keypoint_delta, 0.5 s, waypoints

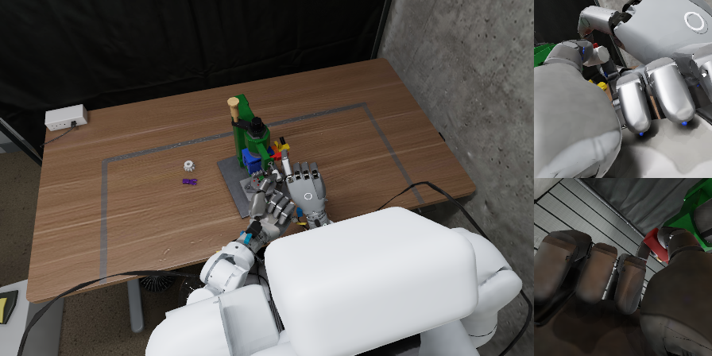R 44 715 531, -23 -7 97, -9 99 5, 12, tips -57 -153 229, -56 -174 231, -30 -144 134, -9 -147 131, 10 -154 122. L 24 714 466, 35 -61 71, 65 71 29, 10, tips -56 159 219, -57 180 223, -30 153 127, -9 155 124, 10 161 115. Camera 993, 0 84 54, 100 0 0

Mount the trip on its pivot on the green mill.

R500500500499513501501489499t500500500i500500500 L494500510494493497506507503t500500500i500500500r500500500
